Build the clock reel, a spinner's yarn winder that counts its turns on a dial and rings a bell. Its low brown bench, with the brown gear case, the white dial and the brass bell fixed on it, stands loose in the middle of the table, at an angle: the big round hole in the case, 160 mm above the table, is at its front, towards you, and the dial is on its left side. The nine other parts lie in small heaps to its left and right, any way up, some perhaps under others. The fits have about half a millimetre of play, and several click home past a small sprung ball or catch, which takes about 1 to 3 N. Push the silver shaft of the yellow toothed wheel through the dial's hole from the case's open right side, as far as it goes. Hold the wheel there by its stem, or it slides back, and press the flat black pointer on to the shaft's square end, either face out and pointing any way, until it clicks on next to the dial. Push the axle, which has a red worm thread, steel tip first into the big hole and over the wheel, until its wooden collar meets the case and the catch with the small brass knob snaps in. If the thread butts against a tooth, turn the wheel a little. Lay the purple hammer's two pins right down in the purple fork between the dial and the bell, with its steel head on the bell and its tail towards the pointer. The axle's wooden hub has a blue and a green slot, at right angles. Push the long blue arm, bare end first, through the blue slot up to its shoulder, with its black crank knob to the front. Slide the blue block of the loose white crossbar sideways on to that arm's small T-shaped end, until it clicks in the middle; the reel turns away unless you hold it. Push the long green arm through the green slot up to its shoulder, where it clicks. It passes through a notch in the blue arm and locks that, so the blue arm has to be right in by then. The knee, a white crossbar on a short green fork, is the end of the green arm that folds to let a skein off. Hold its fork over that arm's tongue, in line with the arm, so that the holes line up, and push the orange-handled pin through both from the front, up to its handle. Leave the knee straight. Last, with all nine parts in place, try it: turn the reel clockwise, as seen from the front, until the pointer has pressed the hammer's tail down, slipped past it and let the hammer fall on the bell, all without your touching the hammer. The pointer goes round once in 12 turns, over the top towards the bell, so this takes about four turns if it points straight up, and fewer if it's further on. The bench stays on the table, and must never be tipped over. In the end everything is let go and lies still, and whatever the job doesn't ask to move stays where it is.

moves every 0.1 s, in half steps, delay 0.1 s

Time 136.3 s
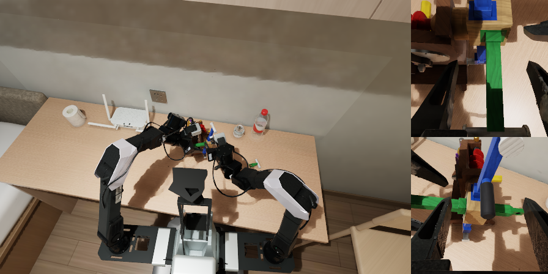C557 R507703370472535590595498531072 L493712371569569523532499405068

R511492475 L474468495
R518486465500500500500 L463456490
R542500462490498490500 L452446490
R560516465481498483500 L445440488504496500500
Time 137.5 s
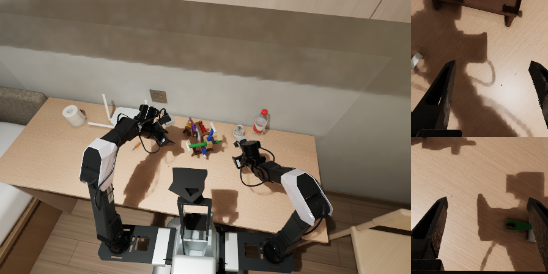C557 R546729367487576564593487533073 L455713382545584532557501418068

R605566511472514499500 L376578548481470523500
R598560504474514501500 L374578540479472523500
R574540501482510503500 L369574530479472521500
R552524500490508502500 L365574522479472519500
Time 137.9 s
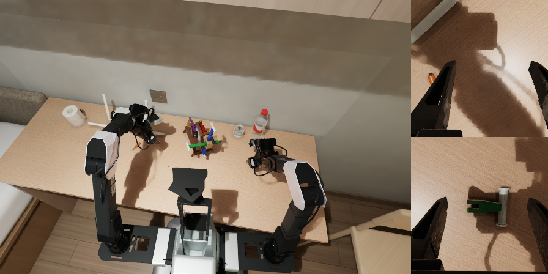C557 R562740367491586551595493529073 L435726389528592528569501428068

R526508503 L372568510479474517500
R510502504 L380562501479474515500
L412544498484482509500
L438528497490488504500
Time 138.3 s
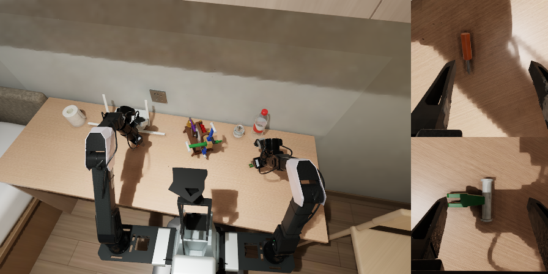C557 R566742367491587549596495527073 L411740391512598517581500441068

L468510497496494502500
L486500499
L494494498
L494492498
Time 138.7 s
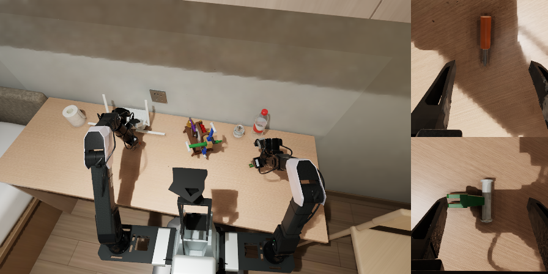C557 R566742367491587549596495527073 L407742390511598515582499443068

L494492500
L496492500
L498494498
L498496500
L498496500
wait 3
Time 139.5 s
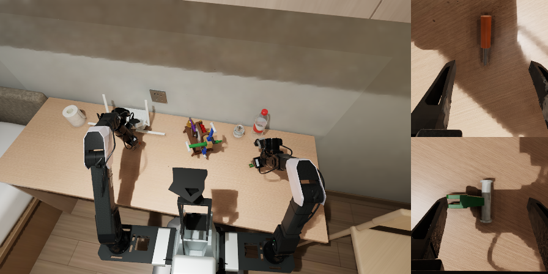C557 R567742367491587549596494527073 L407741390511598516582500443068

hold
hold
R500514506500500500460 L500514506500500500466
R499526512500500500460 L502528510500500498466
R499534514498498500471 L503538512498500498479
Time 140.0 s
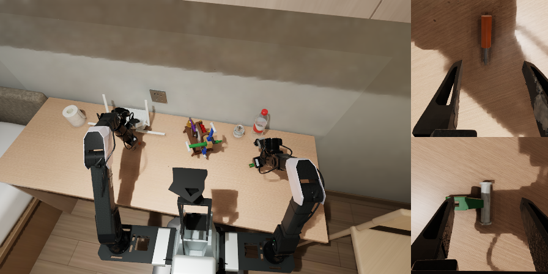C557 R567743369492586550596494527040 L407742391511598517582500443039

R499534512498498500490 L502544510
R499530514 L502544508
R497524514 L504540506
R496520510 L504532504498500496500
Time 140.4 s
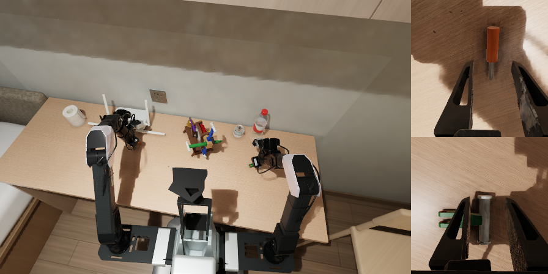C557 R566749372491587548596494527031 L407748393511598516582500443035

R496516508 L504526502
R496510506 L504520502
R496508504 L502516502
R498504502 L502510502
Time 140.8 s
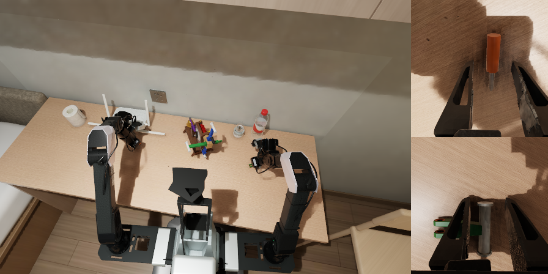C557 R566752373491587548596494527031 L407751393512598515582498443035

L502508502
L502506502
L502506502
L502506502
L502504500
hold
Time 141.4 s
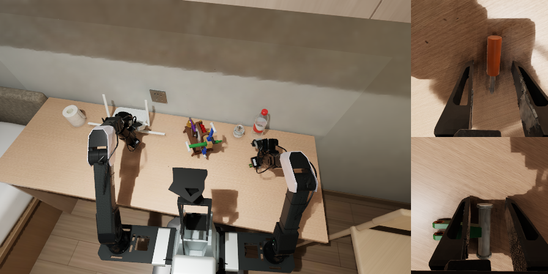C557 R566752373491587548596494527031 L407752393513598515582498443035

hold
hold
R500500500500500502470 L500502500500500500465
R500500498500500502470 L502506498498498500465
R500500498500500500484 L502506496498498500480
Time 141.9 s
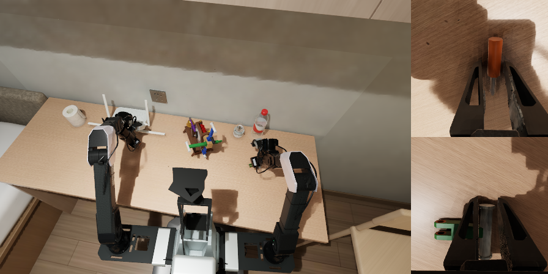C557 R566752373491587549596495528014 L407752394513598515582498443010

R498500500500500500487 L500504496498500500491
R500500500500500500487 L500504496498500500491
R500500500500500500487 L500504498498500500491
L500504498
L500504498
L500504498
L500504498
L500504498
L500504498
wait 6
L500492500
L500480500
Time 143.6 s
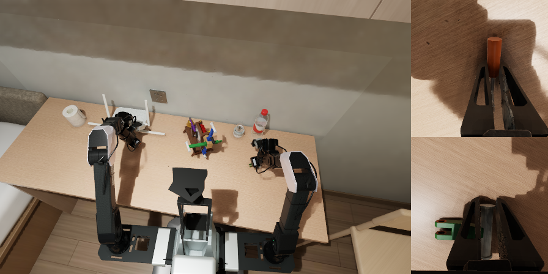C557 R566752373491587549596495528014 L407752394513598515583498444010

L498460498500508502491
L498440498502516502491
L496442496506540504491
L493452488506562506491
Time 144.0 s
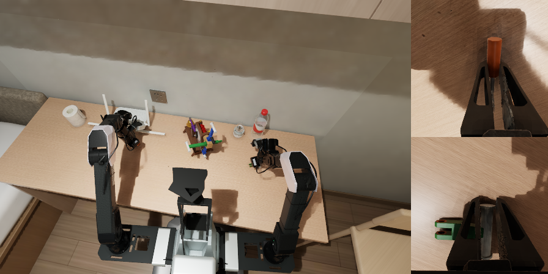C557 R566752373491587549596495528014 L407747392513599510572497431010

L491466480506578506491
L491476476506588506491
L491482474506588504491
L491484474504586502491
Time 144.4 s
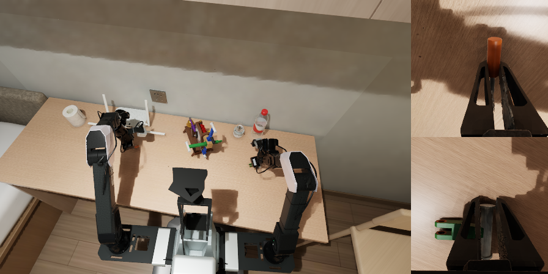C557 R566752373491587549596495528014 L406746387514599503525500403010

L491494480504566500491
L493504486504546500491
L498514494504524500491
L498518502504508500491
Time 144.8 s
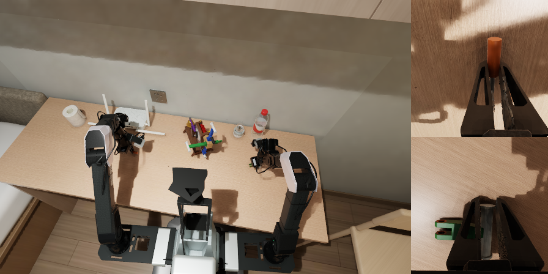C557 R566752373491587549596495528014 L405749382514599496479499402010

L498512504
L498508504
L498500506
L498498508
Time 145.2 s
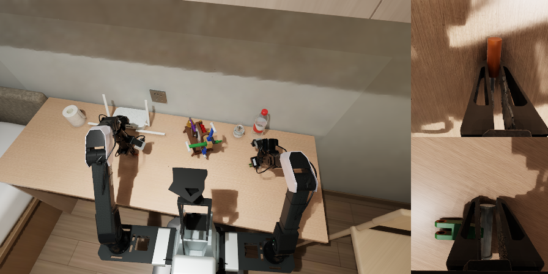C557 R566752373491587549596495528014 L405752382514599496479499402010

L498498506
L498498506
L498498506
L498498508
L498498506
L498498506
L498498506
L498498506
L498498504502500500514
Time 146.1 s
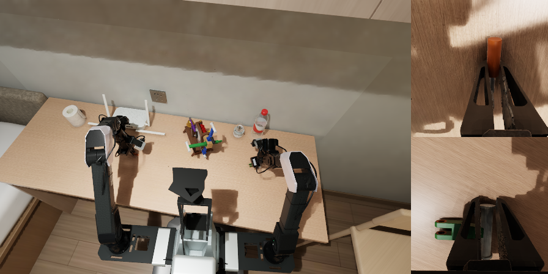C557 R566752373491587549596495528014 L405752382514599497479500402010

L500500502500500500513
L500498500500500500510
hold
hold
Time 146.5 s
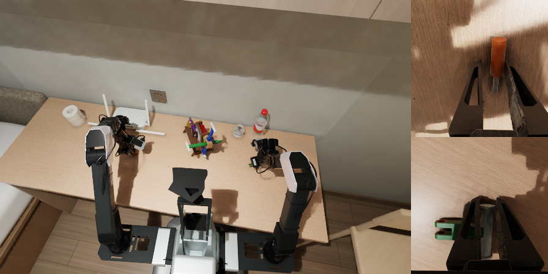C557 R566752373491587549596495528014 L405752383515599498478501402022

hold
hold
hold
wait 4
L500492502502500500540
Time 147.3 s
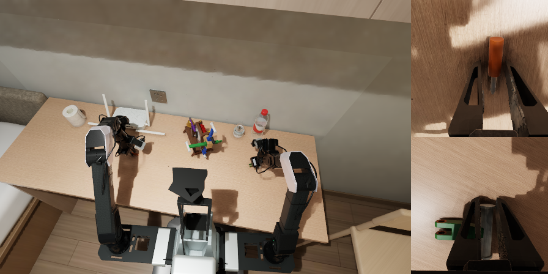C557 R566752373491587549596495528014 L405752382514599497478500402022

L498486502502500500540
L498472504502500502533
L498460506502500504514
L510460506505500522505
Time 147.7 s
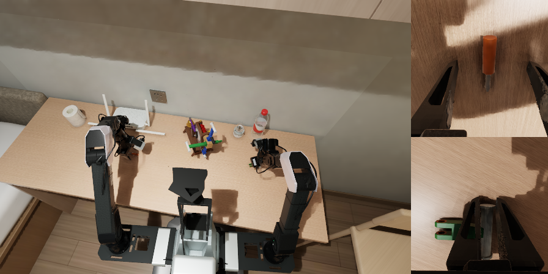C557 R566752373491587549596495528014 L404750381514599494479497402066

L520464501506502538500
L546464498512506547500
L554466498518506553500
L552470500520508539500
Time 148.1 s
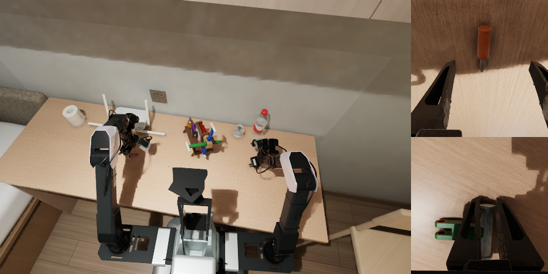C557 R566752373491587549596495528014 L407745380477597498482494402069

L542474502517508523500
L522482503513504511500
L512488505506502502500
L506490506
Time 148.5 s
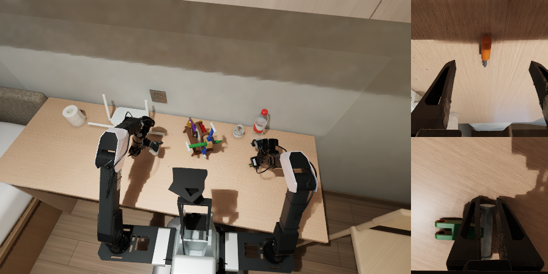C557 R566752373491587549596495528014 L412742379467594505479498402069

L504492506
L504494506
L504494506
L502496504
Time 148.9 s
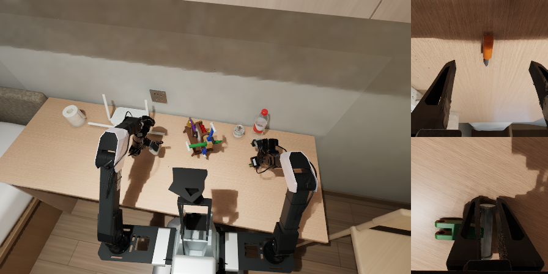C557 R566752373491587549596495528014 L412742380467594506479499402069

hold
hold
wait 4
L492518502500500500466
L486538503500500502466
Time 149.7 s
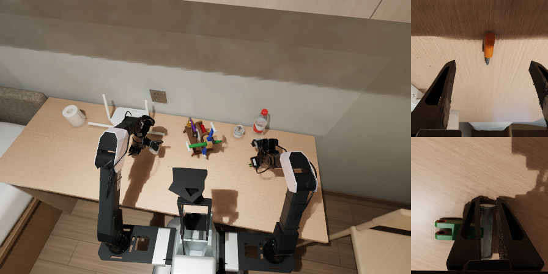C557 R566752373491587549596495528014 L412742381467594507479500402056

L484546501498500502479
L484544499
L486536499
L488528499
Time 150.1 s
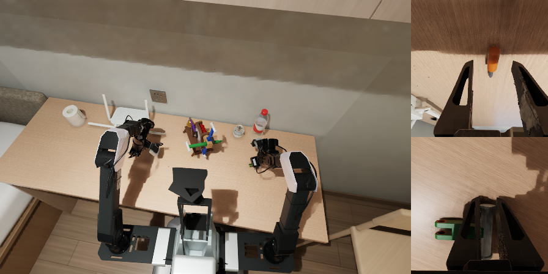C557 R566752373491587549596495528014 L410749381467594508479501402036

L494520498
L500514500500502500500
L500510500
L500506498
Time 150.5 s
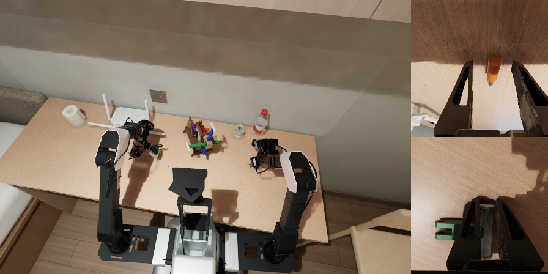C557 R566752373491587549596495528014 L410751381467594508478501402036

L498504498
hold
hold
hold
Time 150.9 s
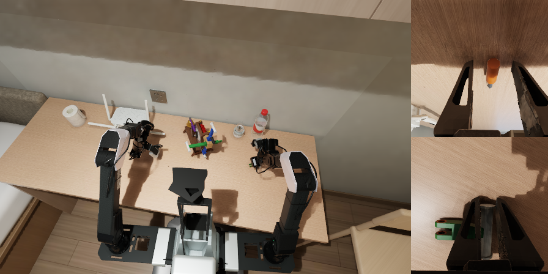C557 R566752373491587549596495528014 L410751381467594508478500402036

hold
L500502500498500500465
L500500500498500500465
L500502500500500500480
L500502500500500500491
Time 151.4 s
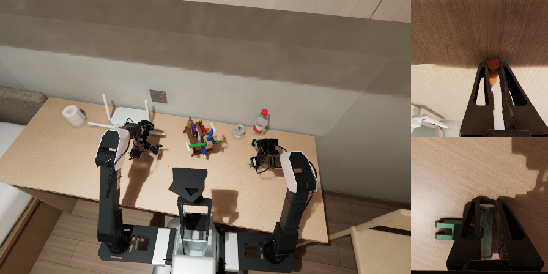C557 R566752373491587549596495528014 L410751381467594508478501402010

L500500500500500500491
L500500498498500500491
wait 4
R500488500 L500490500
R500478500 L500480500
R494458508500498502490 L510460504504502500491
R487434521 L522446505508506500491
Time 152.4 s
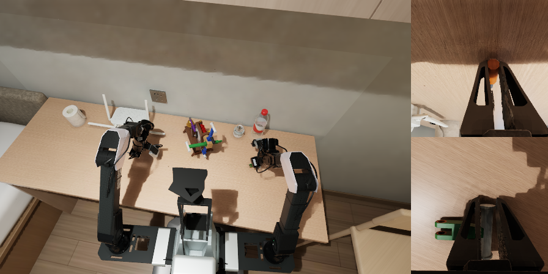C557 R566750373491588546596496528014 L410749381467594506478498403010

R464422542502498510490 L556446505516520501491
R441420557501496516490 L588452504522530501491
R415424568499492520490 L622466490528542499491
R399432569495490522490 L637474480532546499491
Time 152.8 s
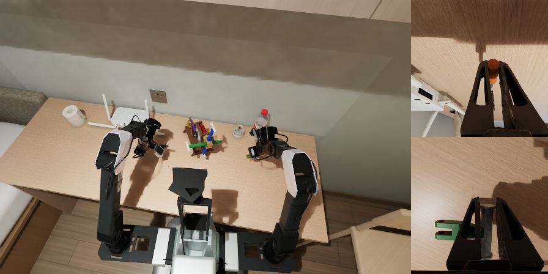C557 R556735382482587546595505529014 L424742382468592523461510408010

R392436557495488522490 L640472460532548497491
R392436543495490522490 L638468450534548494491
R411448522497492516490 L629464432534544490491
R428460511499494512490 L623460422533544486491
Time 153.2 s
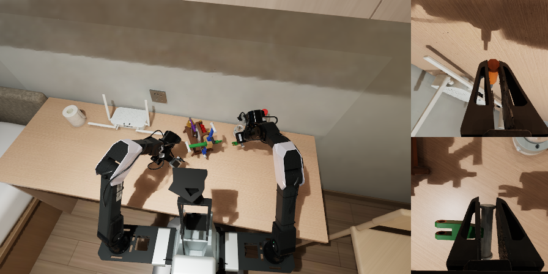C557 R537723390466585541592520535014 L449739373481584550436528428010

R458478502498498506490 L612458413533542484491
R476490499 L604456409531540481491
R490498496 L607464427525536471491
R494498498 L612468451520530461491
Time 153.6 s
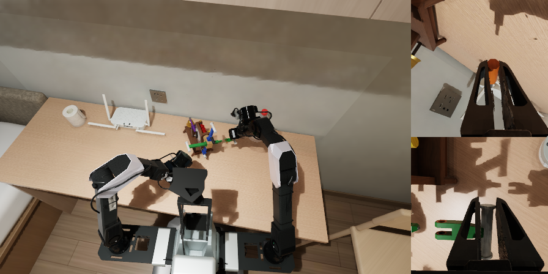C557 R531721390463584539591523536014 L471733358506573568425548454010

L623474484514526453491
L631480508510524450491
L635478520510522448491
L635476520512524447491
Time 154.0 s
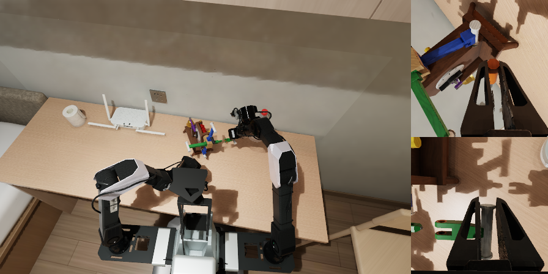C557 R531721390463584539591523536014 L495727358542558570442576471010

L629466514516526447491
L623462508518528447491
L592468506516524457491
L564476507515518469491
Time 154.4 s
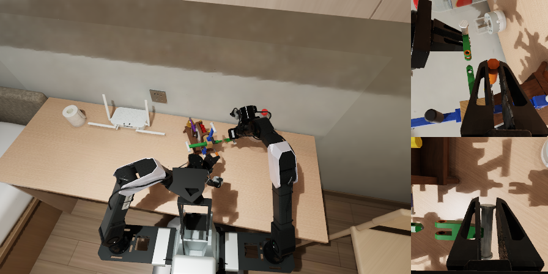C557 R531721390463584539591523536014 L517718360569532565467594488010

L533490511507510484491
L513496511504504492491
L502498508
L500496506
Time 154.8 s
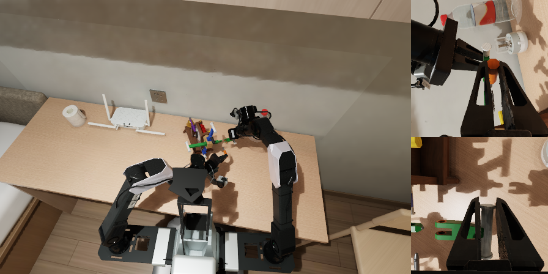C557 R531721390463584539591523536014 L523717361576522561477597494010

L500494502
L500494502
L500494502
L500494502
L500494502
L500496500
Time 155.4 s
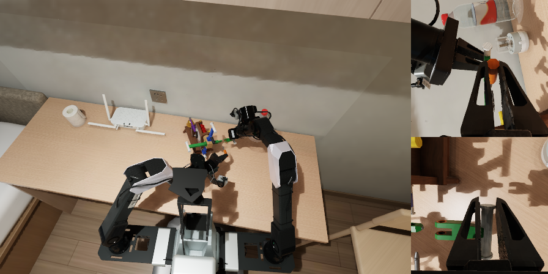C557 R531721390463584539591523536014 L523717361576521561477597495010

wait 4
R498500498 L498494502
R496500496 L496488502
R494500494498502500490 L494486504498500498491
R494500494 L492480506
R492498494498502498490 L492480506
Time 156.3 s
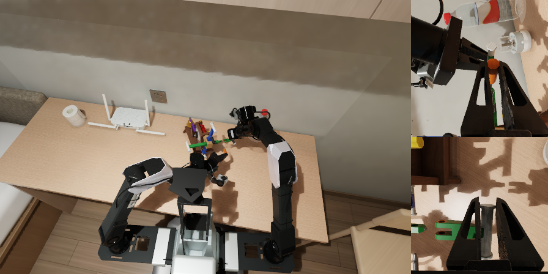C557 R530721389464585539591523534014 L523715362577521561478597494010

R496498496 L496484504
R496496498 L498496502498500500491
R496498500 L498508504
R496498500 L498516504496500502491
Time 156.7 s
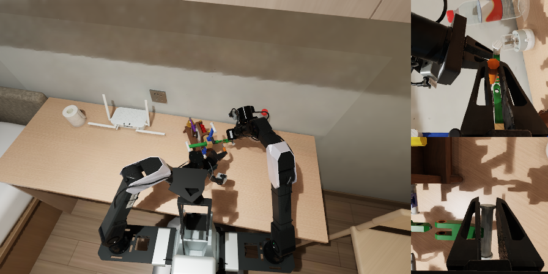C557 R529721389465585538591523534014 L522713363577521561478597494010

R494498498 L498518504494500504491
R496498498502500502490 L498518504494500504491
R492496498 L500512504
R492496496 L500508502
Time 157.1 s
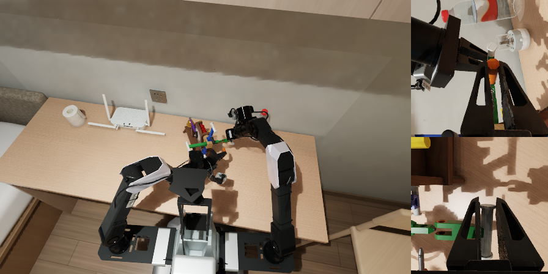C557 R528721389464585538591523533014 L522715363576523560477597492010

R488492495 L500506500
R488492495 L500506500
R490494496 L500506500
R494496498 L500506500
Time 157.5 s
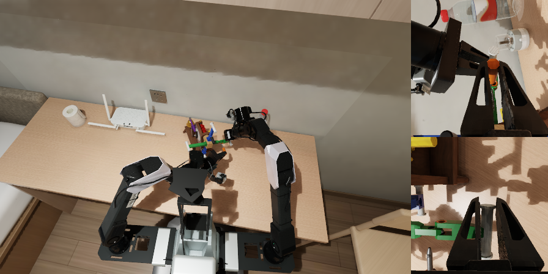C557 R525721388464585538591523534014 L522715363576523560477597492010

R498496498 L500504500
R500494500
R500494500
R500494500
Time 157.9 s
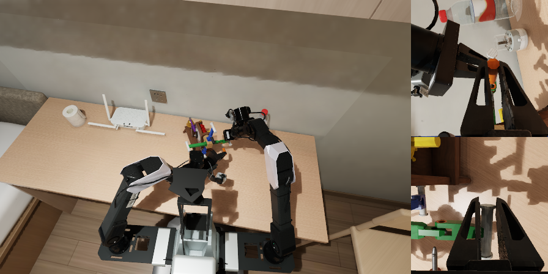C557 R525720388464585538591523534014 L522716363576524560477597491010

hold
R500496500
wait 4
R502498500502502498490 L496502504502498500491
R502494500504502496490 L494504508506496498491
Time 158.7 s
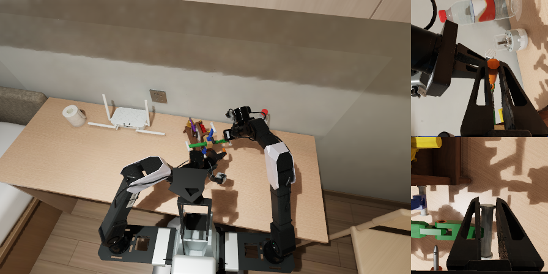C557 R525720388465585539592523533014 L522716363576524560477597491010

R496496496 L494504506
R490498494 L496506502
R492502496
R496502498
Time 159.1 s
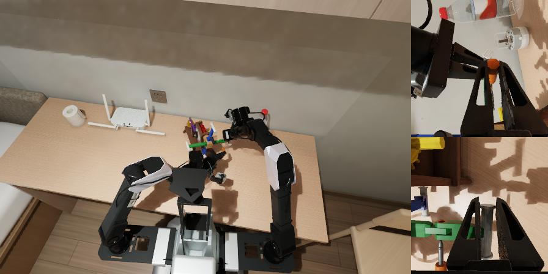C557 R524719387466585541592521534014 L522716364576522561478597492010

hold
hold
hold
hold
